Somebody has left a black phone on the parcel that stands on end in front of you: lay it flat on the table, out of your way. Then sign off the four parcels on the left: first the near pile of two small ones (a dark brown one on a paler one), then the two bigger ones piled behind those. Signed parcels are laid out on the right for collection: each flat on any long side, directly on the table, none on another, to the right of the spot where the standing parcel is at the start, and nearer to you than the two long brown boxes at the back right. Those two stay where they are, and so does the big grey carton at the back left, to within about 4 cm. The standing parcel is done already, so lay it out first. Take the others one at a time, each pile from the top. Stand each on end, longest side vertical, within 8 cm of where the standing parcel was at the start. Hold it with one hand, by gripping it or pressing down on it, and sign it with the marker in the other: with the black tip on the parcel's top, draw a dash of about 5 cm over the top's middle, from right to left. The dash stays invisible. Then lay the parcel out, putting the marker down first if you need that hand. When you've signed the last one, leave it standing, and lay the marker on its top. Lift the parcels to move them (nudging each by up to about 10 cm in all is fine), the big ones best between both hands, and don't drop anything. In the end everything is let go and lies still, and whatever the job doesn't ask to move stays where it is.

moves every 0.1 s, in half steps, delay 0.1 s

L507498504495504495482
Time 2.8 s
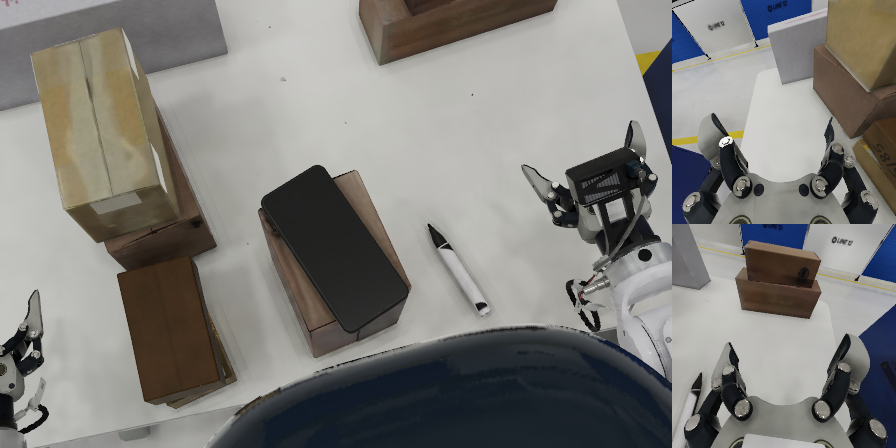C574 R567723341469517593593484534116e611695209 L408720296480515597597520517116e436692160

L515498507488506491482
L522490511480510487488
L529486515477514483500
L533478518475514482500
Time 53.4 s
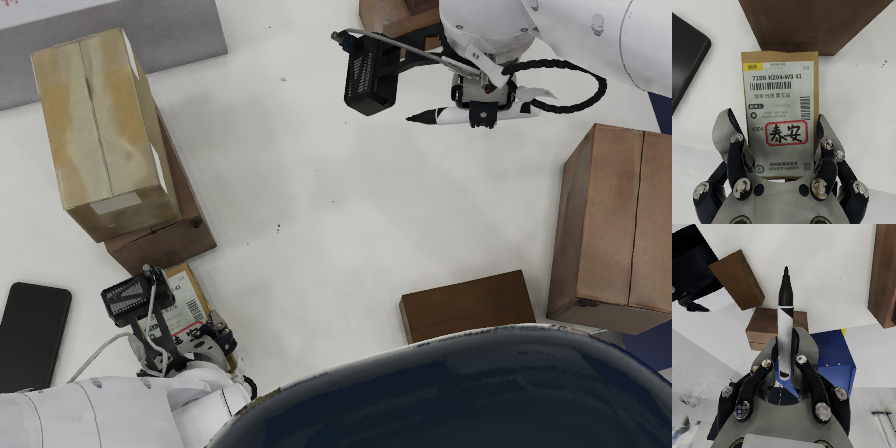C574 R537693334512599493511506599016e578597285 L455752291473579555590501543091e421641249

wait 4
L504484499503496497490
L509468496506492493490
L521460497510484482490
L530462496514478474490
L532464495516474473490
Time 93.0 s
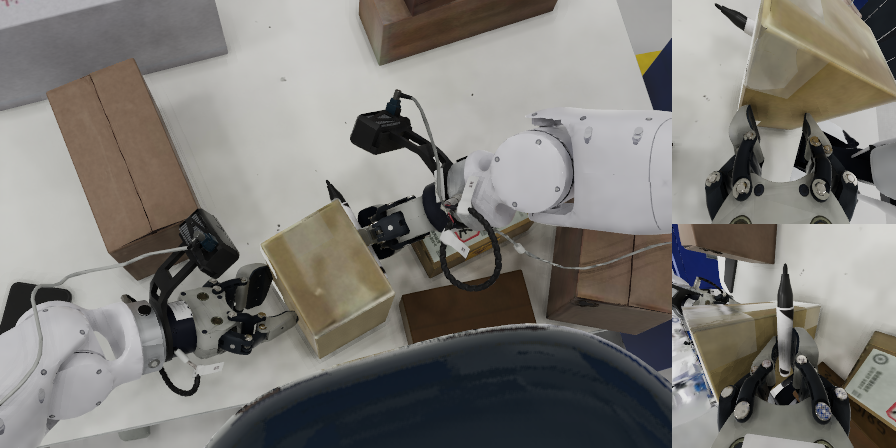C574 R506736315428568488558569543016e597635291 L488737297586541532549456425056e405657227

R506442512508500502490 L509440525527504514500
R508438518510502502490 L511432533531504517500
R507438522510502500490 L510432535530504519500
R508442527510502500490e534480485 L512436538532504520500
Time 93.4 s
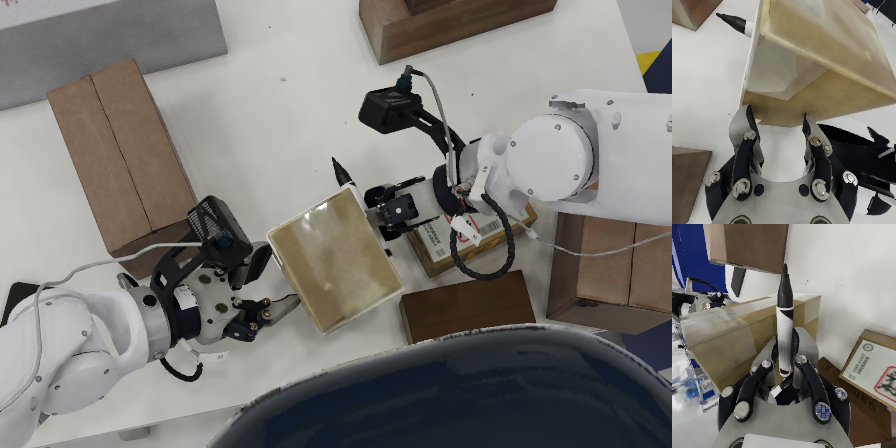C574 R508725318427568494559567546016e602628290 L489727301581545538552477418056e402651226

R510446529510502502490e534486485 L513440540532504520500
R509452531507504504490 L513448542532502520500e499490504
R510456535510504502490 L514452546532502520500e503494507
R510462537510502502490 L516458547530502519500
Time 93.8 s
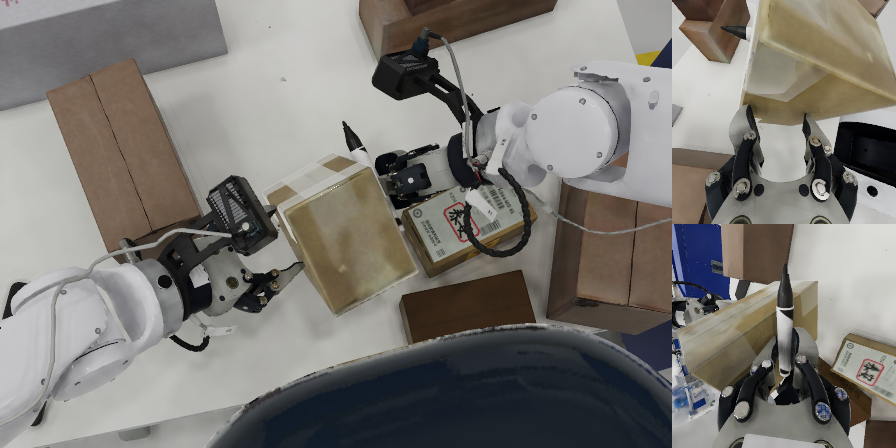C574 R511715325427568500560564548016e607625287 L490718309574548547552505415056e402647227

R512468538510502502490 L518464547532502520500
R515476542510504502490 L522468548532502520500
R515480542508504502490 L522474548532502520500
R515488542508504502490 L522482548532502520500
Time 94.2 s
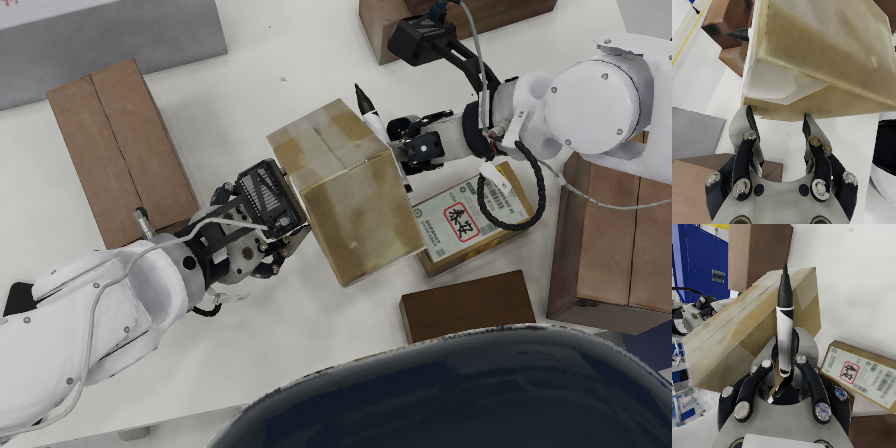C574 R514710333426567506560561551016e609623286 L492714319566548558549531419056e404646231

R515492542510504502490e509514498 L522488548532500520500
R517502543510504502490e509520498 L524496547532500520500
R517508541507504504490 L525504545530500519500e533524528
R518518539507504504490 L525514543530500519500e537530527
